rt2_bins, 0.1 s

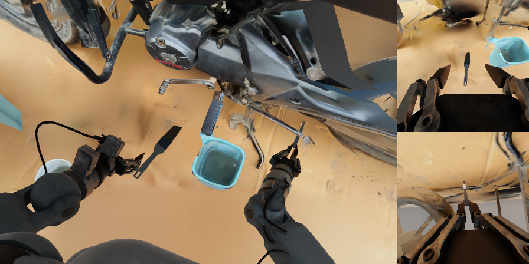R 538 -144 106, 86 -13 -50, 17 99 3, 10. L 320 290 239, 68 -12 -72, -18 -98 0, 79. Camera 113 10 1214, 31 12 -94, 37 -93 0

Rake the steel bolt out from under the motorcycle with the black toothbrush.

0 128 128 128 128 128 128 255 128 128 128 128 128 128 55
